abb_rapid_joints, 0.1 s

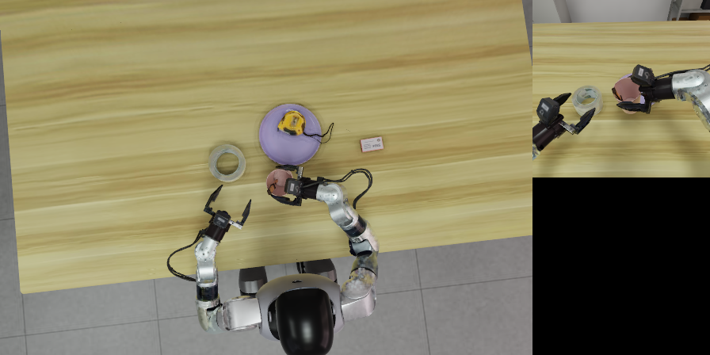R joints -39 -23 19 -16 5 51 57, 312 20 183, 30 83 -48, -95 26 -14, 74. L joints 11 29 10 -32 -26 23 -31, 286 141 170, 84 -53 -14, 54 84 3, 84. Camera 246 58 1412, 7 -1 -100, -10 -100 0
T_ROB_R: MoveAbsJ [-39.1,-23.4,18.7,-16.1,5.3,51.5,57.3], vmax, fine, tool0;
T_ROB_R: g_MoveTo 74.4;
T_ROB_L: MoveAbsJ [11.2,29.5,10.0,-32.2,-25.9,23.4,-30.6], vmax, fine, tool0;
T_ROB_L: g_MoveTo 84.2;

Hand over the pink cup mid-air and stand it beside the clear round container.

T_ROB_R: MoveAbsJ [-37.4,-20.2,14.8,-19.8,6.5,60.3,53.3], vmax, fine, tool0;
T_ROB_R: g_MoveTo 34.0;
T_ROB_L: MoveAbsJ [10.0,30.7,5.8,-32.7,-26.1,24.0,-33.8], vmax, fine, tool0;
